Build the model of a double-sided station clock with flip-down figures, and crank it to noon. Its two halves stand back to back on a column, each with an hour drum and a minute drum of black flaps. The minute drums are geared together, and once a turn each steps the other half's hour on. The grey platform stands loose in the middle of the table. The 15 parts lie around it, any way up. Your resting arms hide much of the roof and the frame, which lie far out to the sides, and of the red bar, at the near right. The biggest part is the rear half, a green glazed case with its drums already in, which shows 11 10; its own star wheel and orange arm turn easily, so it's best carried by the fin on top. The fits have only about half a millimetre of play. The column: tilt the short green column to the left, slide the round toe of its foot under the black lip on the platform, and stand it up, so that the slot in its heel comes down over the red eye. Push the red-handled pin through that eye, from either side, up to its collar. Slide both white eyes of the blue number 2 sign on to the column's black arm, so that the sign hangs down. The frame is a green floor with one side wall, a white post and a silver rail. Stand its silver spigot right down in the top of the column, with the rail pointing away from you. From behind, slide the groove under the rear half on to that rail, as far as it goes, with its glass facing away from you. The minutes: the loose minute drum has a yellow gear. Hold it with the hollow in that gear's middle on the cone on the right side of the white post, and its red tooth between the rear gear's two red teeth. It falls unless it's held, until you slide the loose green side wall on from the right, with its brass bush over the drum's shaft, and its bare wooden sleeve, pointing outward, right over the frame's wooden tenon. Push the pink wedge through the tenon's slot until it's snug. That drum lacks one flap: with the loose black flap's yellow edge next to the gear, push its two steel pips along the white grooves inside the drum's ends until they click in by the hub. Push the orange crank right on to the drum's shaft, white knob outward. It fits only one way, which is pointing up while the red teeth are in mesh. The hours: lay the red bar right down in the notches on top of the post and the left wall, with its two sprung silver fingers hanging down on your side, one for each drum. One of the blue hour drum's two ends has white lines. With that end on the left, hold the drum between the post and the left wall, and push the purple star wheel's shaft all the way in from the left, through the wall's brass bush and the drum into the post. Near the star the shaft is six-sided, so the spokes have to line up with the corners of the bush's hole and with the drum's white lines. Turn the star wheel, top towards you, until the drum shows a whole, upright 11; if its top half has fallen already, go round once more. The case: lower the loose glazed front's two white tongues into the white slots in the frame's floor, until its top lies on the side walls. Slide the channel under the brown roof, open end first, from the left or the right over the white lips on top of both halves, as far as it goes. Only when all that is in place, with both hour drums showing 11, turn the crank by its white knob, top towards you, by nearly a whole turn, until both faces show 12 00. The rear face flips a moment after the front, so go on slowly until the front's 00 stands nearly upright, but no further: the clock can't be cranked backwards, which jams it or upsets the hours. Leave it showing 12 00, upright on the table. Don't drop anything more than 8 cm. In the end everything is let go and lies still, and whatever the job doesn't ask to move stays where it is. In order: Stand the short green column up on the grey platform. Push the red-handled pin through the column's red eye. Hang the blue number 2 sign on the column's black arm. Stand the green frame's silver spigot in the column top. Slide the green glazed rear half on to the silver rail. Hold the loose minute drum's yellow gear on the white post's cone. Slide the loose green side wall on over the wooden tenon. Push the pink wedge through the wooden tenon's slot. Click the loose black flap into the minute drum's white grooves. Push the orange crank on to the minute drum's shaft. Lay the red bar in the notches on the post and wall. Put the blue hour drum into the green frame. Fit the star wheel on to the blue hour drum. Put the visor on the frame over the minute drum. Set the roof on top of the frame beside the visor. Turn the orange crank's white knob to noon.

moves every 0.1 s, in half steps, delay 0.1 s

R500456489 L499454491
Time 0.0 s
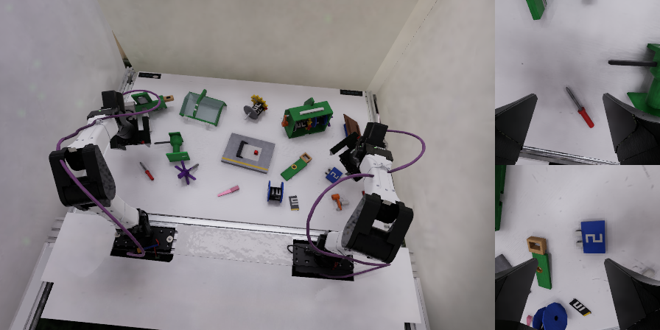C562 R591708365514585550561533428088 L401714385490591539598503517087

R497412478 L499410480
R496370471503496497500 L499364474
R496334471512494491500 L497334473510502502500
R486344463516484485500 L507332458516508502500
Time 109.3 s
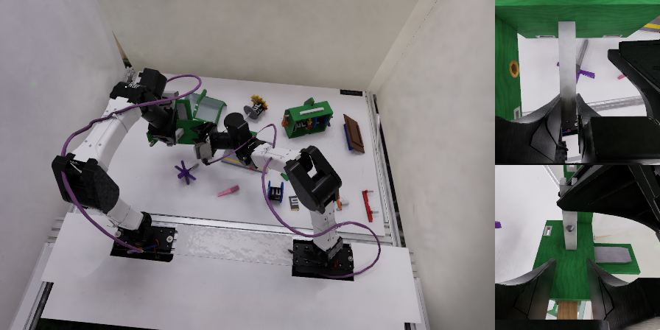C562 R456689380402516514493414550040 L442688373516595525598487486018

L517486495500500494490
L516486497502500494490
L514488497
L510492497
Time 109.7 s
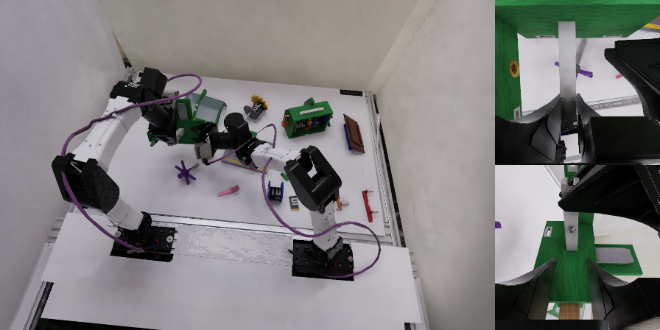C562 R456689380402516514493414550040 L443687373518595525598486486018

L505494498
L503494499
L500494500
L500494500
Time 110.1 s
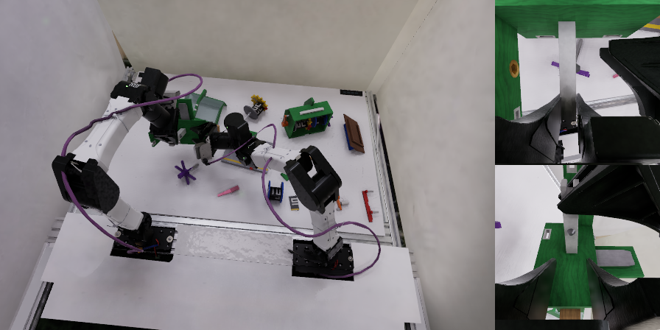C562 R456689380402516514493414550040 L444687372519595525598484486018

L498496499
L498496499
hold
hold
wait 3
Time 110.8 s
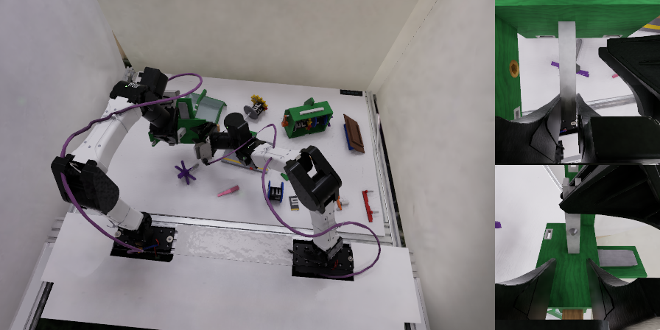C562 R456689380402516514493414550040 L444686372519595525598484486018

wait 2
R490500503
R481498506
R471498509
R466494511
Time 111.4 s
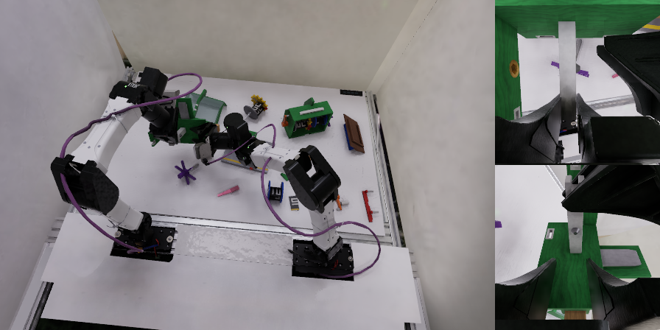C562 R455690381402516514493414551040 L444686372519595526598484486018

R462492505
R461494503
R465496502
R469496504
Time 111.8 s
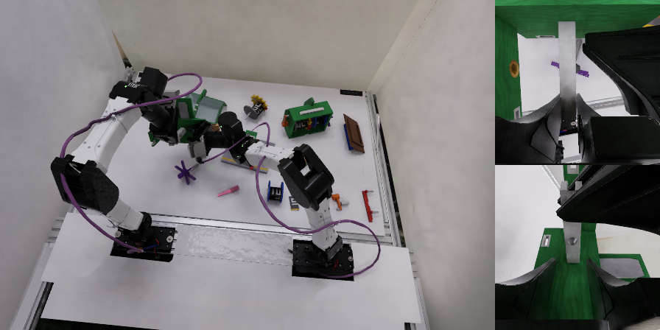C562 R450690382402516513493414550040 L444686372519595526598484486018

R473496503
R475494504
R476494502
R474494501
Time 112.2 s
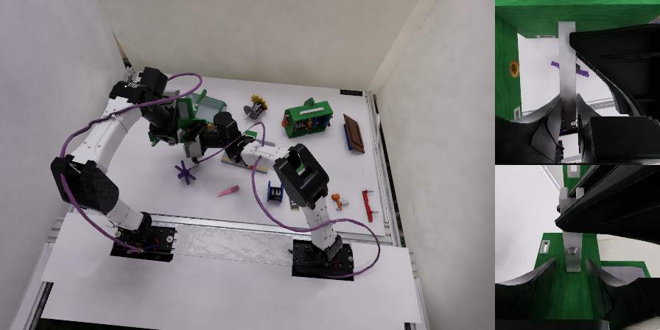C562 R447691383402516514492414550040 L444686372519595526598484486018

R478494501
R483492500
R490492498
R492490499
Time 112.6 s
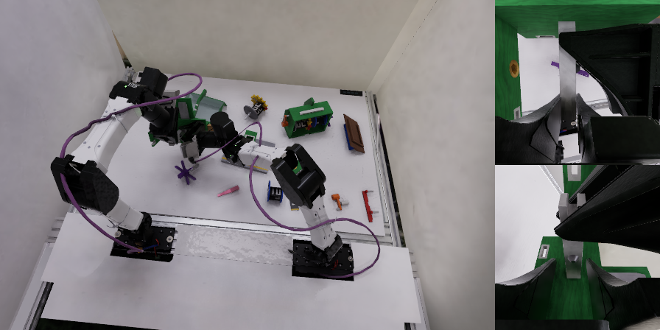C562 R445691383402517514492414550040 L444686372519595526598484486018

R492490499
R492490499
R492490497
R494496498
R499500497
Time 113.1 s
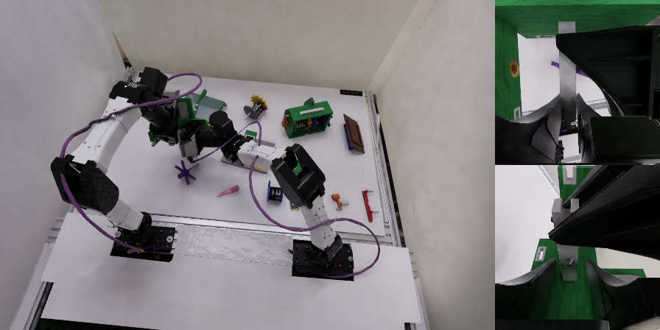C562 R444690383402516514493413549040 L444686372519595526598484486018

hold
hold
hold
hold
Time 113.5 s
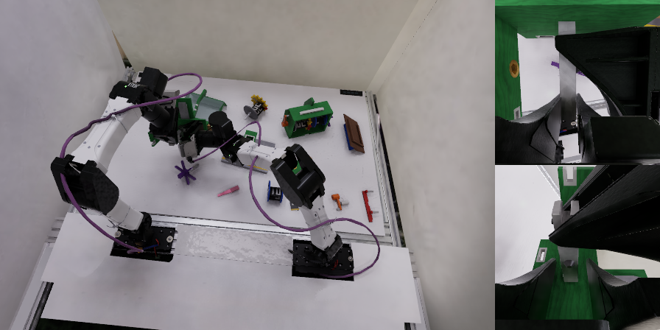C562 R443690383402516514493414550040 L444686372519595526598484486018

R502498501502500501460
R502498501502500501460
R502498501502500501475
R502498501502500501483
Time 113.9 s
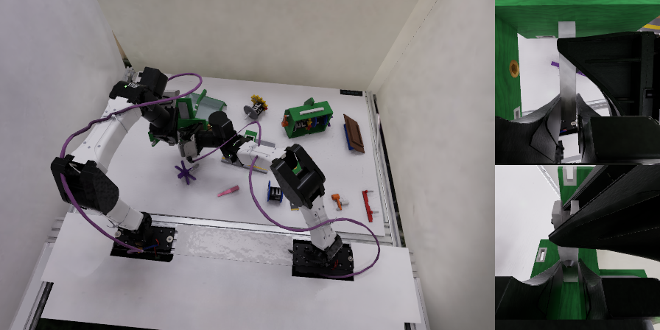C562 R443690383402516514493414550018 L444686372519595526598484486018

R500500500502500501483
R500498500502500501483
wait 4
R499490502504500501490 L500502500500500500517
R499482502507500505490 L500500500500500500517
R499472502509500505490 L500500500500500500516
R497458503512498509490 L498502495
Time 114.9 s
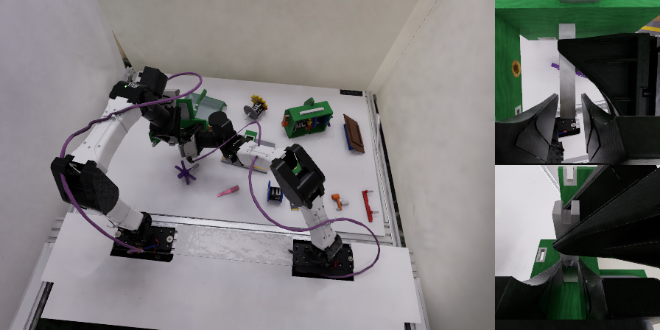C562 R444691383403518514492415551018 L445686373519594527598484486033

R497444503515498512490 L494478498
R495434502517498512490 L492454505
R495434502517498512490 L490430511
R495434502517498512490 L486424514
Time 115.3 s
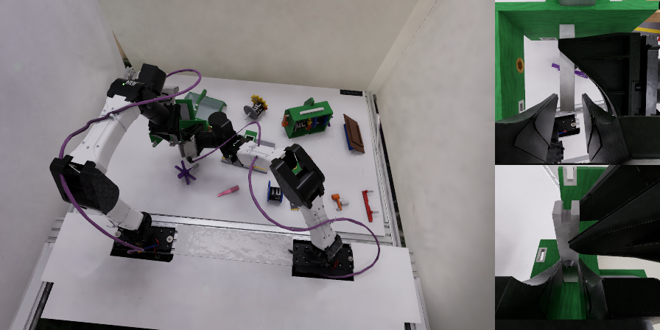C562 R444692383403518514492415552018 L445681375520593529598484486033

R495434502517498512490 L488460498488500504500
R495434502517498512490 L491490484483502505500
R497436503517498512490 L504512484483502488500
R495436502517498512490 L515512499489500473500
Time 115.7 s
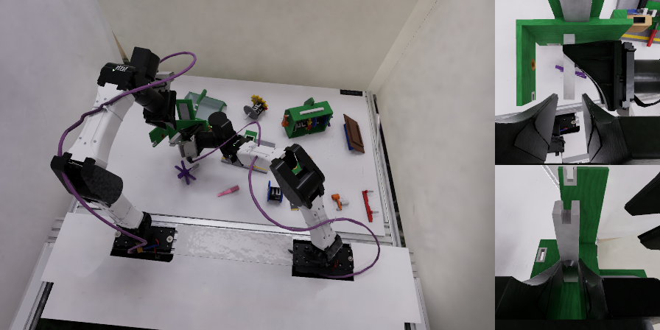C562 R444692383403518514492415552018 L444673377520593531598484486033

R495438502517498512490 L525512513492498457500
R497442503513498511490 L535512521497500450500
R498454499509498510490 L546506525501500443500
R501468498506498506490 L551498529505500440500
